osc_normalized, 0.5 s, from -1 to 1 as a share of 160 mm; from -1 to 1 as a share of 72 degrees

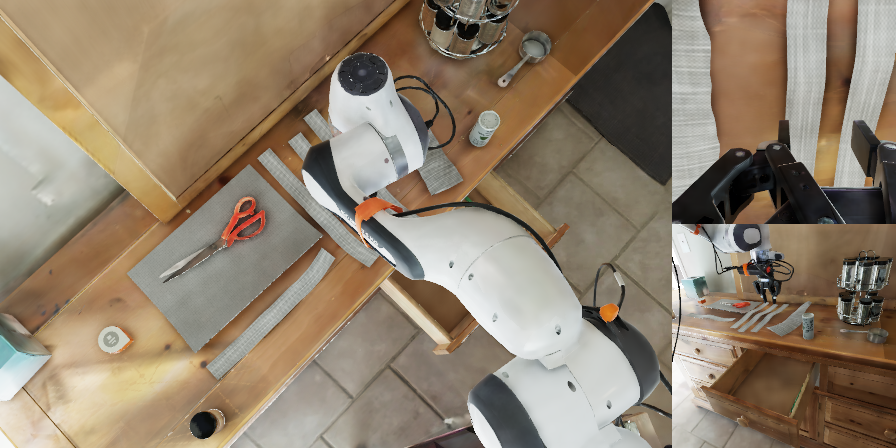R 728 120 73, 4 2 -100, -39 92 0, 46. Camera 356 275 1160, 23 -8 -97, -31 -95 0

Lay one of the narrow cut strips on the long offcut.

[-0.001, -0.004, -0.003, 0.001, 0.004, 0.000, -0.06]
